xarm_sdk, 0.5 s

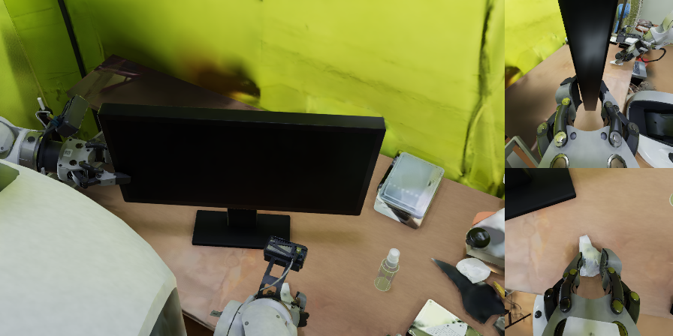R 362 -151 17, 64 -2 -77, -3 -100 1, 32. L 433 178 185, 28 -94 -19, -96 -28 -2, 31. Camera -44 -228 863, 62 22 -76, 33 -94 0
right.set_servo_cartesian([362.1, -150.9, 17.3, 179.5, -40.0, -1.4])
right.set_gripper_position(228)
left.set_servo_cartesian([432.9, 177.8, 185.2, -174.9, -79.0, -78.6])
left.set_gripper_position(215)

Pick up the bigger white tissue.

right.set_servo_cartesian([359.4, -141.3, 59.4, 182.0, -40.5, -0.8])
right.set_gripper_position(178)
left.set_servo_cartesian([431.0, 176.0, 183.2, -175.8, -78.8, -78.1])
left.set_gripper_position(174)
